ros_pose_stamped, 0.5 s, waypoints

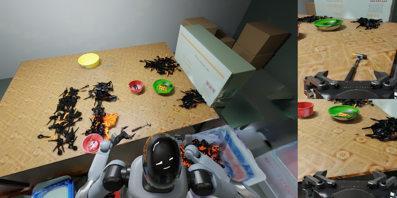R 418 -223 149, 79 9 -60, 13 -99 2, 103. L 443 218 89, 70 -59 -41, -65 -76 -3, 103. Camera -101 44 1251, 63 2 -78, 4 -100 1
right_pose: {position: {x: 0.4179, y: -0.2231, z: 0.1493}, orientation: {x: -0.893, y: -0.062, z: -0.446, w: 0.019}}
right_gripper: {position: 0.1032}
left_pose: {position: {x: 0.4429, y: 0.2182, z: 0.0888}, orientation: {x: 0.784, y: -0.297, z: 0.515, w: 0.179}}
left_gripper: {position: 0.1032}

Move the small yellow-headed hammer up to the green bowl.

left_pose: {position: {x: 0.4618, y: 0.2320, z: 0.0361}, orientation: {x: 0.745, y: -0.442, z: 0.429, w: 0.257}}
